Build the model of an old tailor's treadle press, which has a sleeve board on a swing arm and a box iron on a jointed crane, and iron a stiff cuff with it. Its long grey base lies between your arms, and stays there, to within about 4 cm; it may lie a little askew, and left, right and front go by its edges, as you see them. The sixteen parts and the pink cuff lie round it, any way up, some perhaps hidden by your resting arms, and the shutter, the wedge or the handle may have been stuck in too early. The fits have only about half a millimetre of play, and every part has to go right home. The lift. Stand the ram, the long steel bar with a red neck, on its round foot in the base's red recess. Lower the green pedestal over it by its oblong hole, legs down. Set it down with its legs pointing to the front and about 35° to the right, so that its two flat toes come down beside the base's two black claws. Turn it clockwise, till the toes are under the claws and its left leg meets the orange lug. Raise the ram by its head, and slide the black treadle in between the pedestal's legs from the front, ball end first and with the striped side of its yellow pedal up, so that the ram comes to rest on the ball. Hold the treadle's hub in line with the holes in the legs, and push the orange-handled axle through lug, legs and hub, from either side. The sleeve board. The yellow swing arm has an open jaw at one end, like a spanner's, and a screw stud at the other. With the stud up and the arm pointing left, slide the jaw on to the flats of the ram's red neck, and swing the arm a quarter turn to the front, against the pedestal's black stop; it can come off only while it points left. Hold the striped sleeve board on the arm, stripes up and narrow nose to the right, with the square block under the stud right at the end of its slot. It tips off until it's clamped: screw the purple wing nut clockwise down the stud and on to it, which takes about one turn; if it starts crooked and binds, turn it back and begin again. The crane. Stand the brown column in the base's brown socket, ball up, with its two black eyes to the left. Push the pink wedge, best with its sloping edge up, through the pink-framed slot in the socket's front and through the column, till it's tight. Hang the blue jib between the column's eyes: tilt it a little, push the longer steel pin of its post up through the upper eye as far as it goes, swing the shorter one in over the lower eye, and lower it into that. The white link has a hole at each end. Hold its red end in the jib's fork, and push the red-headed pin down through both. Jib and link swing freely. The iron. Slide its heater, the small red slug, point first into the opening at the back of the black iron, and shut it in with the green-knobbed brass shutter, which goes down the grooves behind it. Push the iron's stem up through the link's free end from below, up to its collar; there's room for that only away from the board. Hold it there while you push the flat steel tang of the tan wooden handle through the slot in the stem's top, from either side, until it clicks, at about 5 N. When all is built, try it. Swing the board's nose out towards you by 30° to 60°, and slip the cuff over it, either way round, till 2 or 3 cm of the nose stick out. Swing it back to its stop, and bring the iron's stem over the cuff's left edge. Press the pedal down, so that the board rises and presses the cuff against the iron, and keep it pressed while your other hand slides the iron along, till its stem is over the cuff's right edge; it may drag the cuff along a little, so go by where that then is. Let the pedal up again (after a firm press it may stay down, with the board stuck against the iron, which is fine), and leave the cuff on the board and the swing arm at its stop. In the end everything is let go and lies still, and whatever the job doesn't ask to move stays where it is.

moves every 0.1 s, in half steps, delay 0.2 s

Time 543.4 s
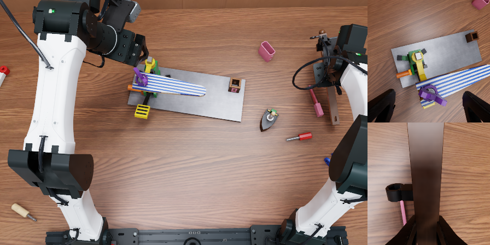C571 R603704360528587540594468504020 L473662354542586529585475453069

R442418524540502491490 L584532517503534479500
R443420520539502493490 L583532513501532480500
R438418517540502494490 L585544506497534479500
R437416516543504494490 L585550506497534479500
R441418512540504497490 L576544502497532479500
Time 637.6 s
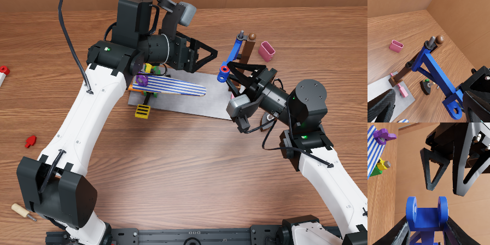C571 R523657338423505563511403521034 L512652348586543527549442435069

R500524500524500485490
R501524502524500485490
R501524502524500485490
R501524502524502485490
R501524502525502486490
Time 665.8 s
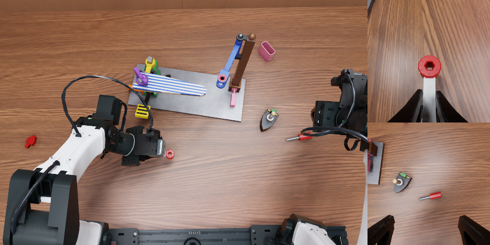C571 R583671316503589545600500494069 L484713302570572496491503400011

L567504497497514497490
L548494509502508496490
L540494515505504496490
L536498517505502496490
L533502514
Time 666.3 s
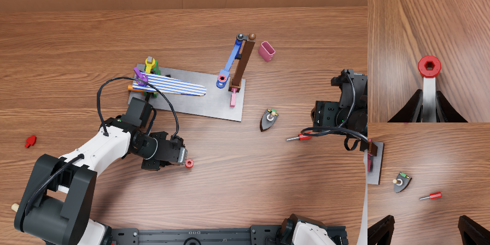C571 R583671316503589545600500494069 L497716297569571485479500402011

L527502513503502497490
L520502514
L515504514
L512504514
L509506511
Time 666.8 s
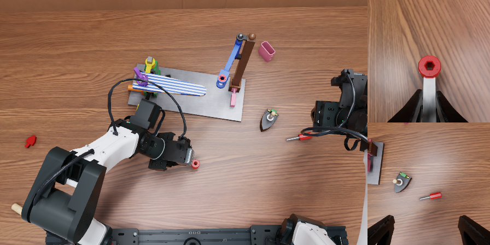C571 R583671316503589545600500494069 L501719298569571484478500402011

L509508508
L507504505
L506500500
L506498500
L506498500
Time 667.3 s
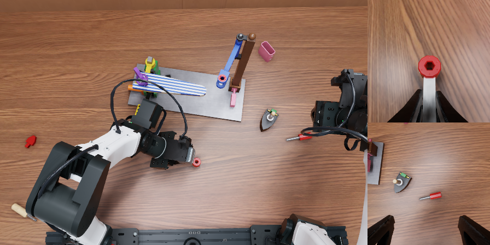C571 R583671316503589545600500494069 L501721299569571485478501402011

L506498500
L506498500
L506498500
hold
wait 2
L500504500
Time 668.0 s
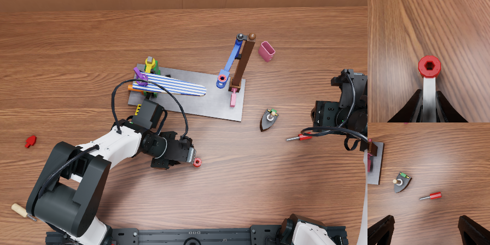C571 R583671316503589545600500494069 L502721299569571485478502403011

L500510500
L499514498
L497514497
L499514498
L500512500
L499510498
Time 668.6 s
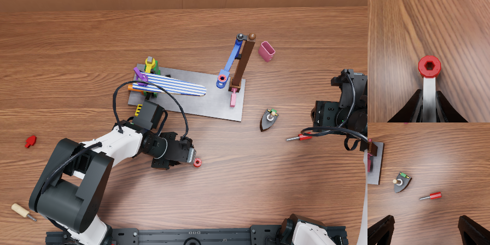C571 R583671316503589545600500494069 L502723299569571486478502403011

L496510495
L495510497
L493510495
L493508495
L493508495
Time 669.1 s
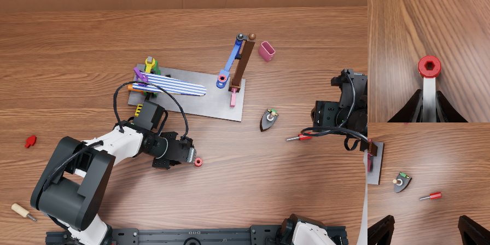C571 R583671316503589545600500494069 L503723300570570486478503403011

L495508497
L493510495
L493510495
L495508497
L493510495
L495508497
L493508495
L493508495
L495508497
L493510495
L495508497
L493508495
L495508497
L495508497
L495508497
L495510497
L493508495
L495508497
L495508497
R486504496499496498475 L497504497498500501536
R473508494497490497475 L500500500500500500536
R457518490493482495489 L500498500500500500524
R447532485491476492500
R438548480485470492500 L494488502
R432554477482466489500 L487478503
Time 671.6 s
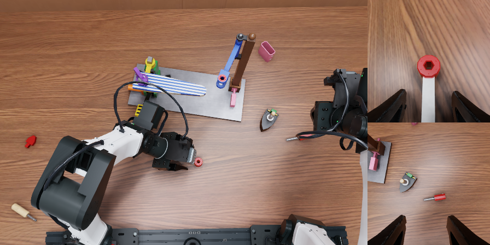C571 R577671316499589546600499503045 L503724300570570485478502403046

R454542481486476491500 L488478505
R454542481488474489500 L489466515507500496500
R447546480487472488500 L487456522512500495500
R454542481488476489500 L488456526513500494500
R454544481487474488500 L487448530515500492500
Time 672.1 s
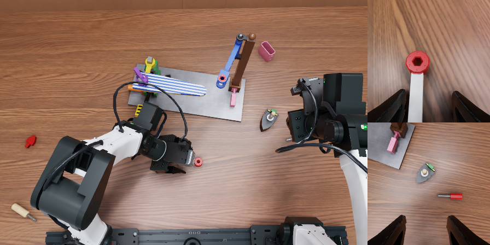C571 R563677313494592539597496525045 L500723296568571481477496403046

R447550482485470486500 L484442530513502494500
R456548483487476488500 L488444532515502492500
R453552483485476486500 L485438534519502491500
R446554481484472485500 L478434530516502491500
R456550483485476486500 L483438529516502491500
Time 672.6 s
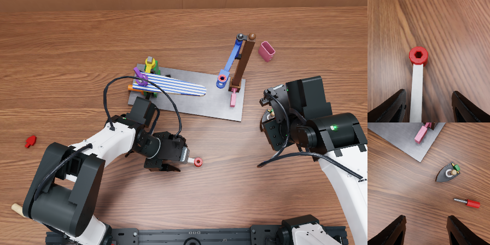C571 R552682311491594534590493543045 L497718298568571481477496403046

R457552482485476486500 L481438533517494493500
R449552481485472486500 L474440528513488494500
R457550482485476486500 L477446528512488495500
R456552480485474486500 L473450527509478498500
R449552481487470485500 L464450526507470499500
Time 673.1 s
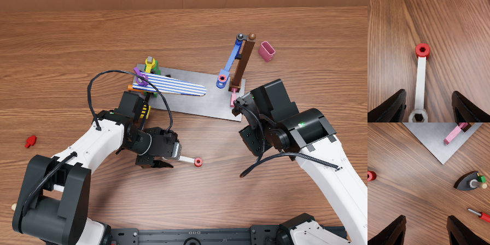C571 R539688308489596525579493561045 L491711299569571485482497402046

R457546482488474486500 L467454521504472499500
R454546481487472485500 L461464510498468501500
R446544484490468485500 L454470505494462505500
R453538488492472488500 L460472506495468504500
R448530495494472490500 L457468508495466504500
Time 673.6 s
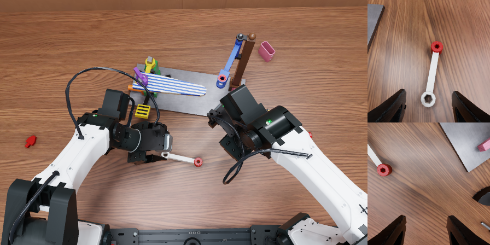C571 R530695305491598517567493574045 L486705303570571498497500400046

R439528495494468490500 L451472508494462505500
R448526495495472491500 L457474506497468505500
R445532492494470490500 L457472506495464507500
R437532492492466491500 L451472505492460507500
R447528491492472491500 L457476506495466504500
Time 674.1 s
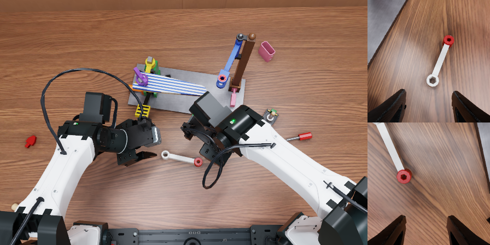C571 R518702302494599509550495586045 L478700305567573511519497402046

R451530490492472491500 L453474507497464505500
R445528489492470491500 L449472505494460505500
R447528488492470491500 L439466506494454508500
R457528484492474491500 L436462508494450508500
R470522487492480494500 L434458513497448508500
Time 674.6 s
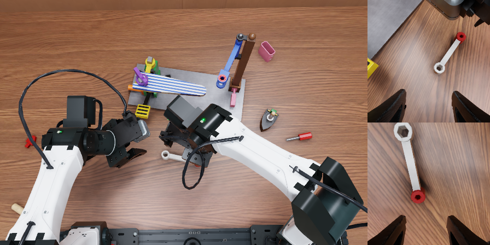C571 R506707301497600505532497595045 L470696305561576522543493410046

R474518488493484495500 L435454517498448510500
R485514489493490495500 L433448521498448510500
R491512489495492497500 L431446521499448508500
R496510490495496497500 L429446519501448510500
R496510490495496497500 L432446517501448510500
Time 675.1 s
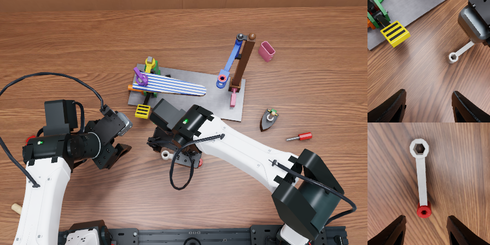C571 R502709301498600503525497597045 L458691307548581534569489428046

R496510490496496495500 L432446517499448511500
R496510490496496495500 L428446515499446511500
R496510490496496495500 L427446514499446511500
R498510491496496495500 L426444512501446513500
R499510493496496495500 L427444511501446513500
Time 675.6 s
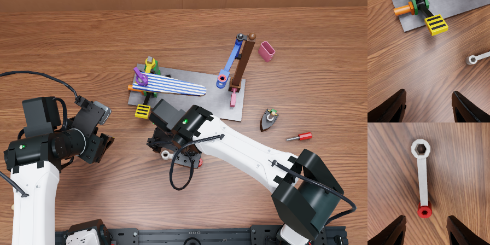C571 R502709301498600503524498597045 L447685309532585542588490453046

R499510493 L427444511501446513500
R499506496 L426446509499444511500
R499506496 L429450509499448511500
R499506496 L441462506498458510500
R500508494 L449466502499464508500
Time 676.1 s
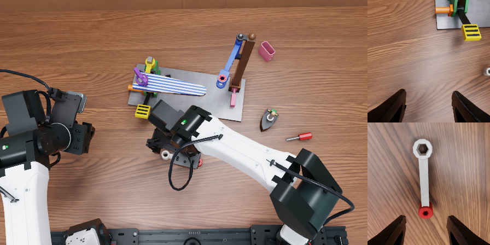C571 R502709300499600502524498597045 L436678311514588546598494482046

R500508494 L453466501499466508500
R500506494 L454464503501468510500
R500506494 L457466503502472509500
R500506494 L466472501502478509500
R500504497 L467472499504482507500
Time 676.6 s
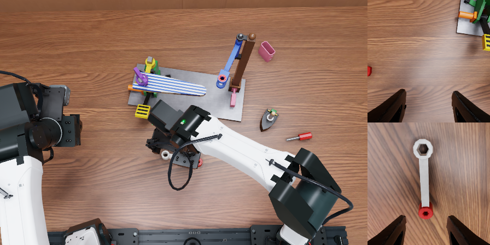C571 R501710300499600502523498597045 L430675312503589545600497499046

R500504497 L467472499504482507500
R500504497 L467470499502482509500
L467468499501482507500
L472470501504484507500
L474474501504488507500
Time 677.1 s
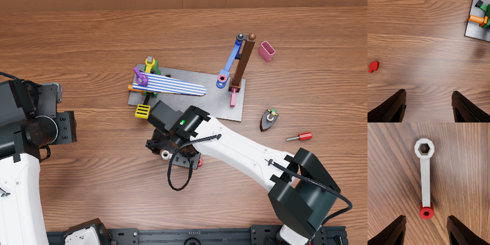C571 R502710300500600502523498597045 L428674312499590544600497507046

L480476499504492507500
L480476499505494506500
L482476497505494506500
L483476499505494506500
L483476499505494506500
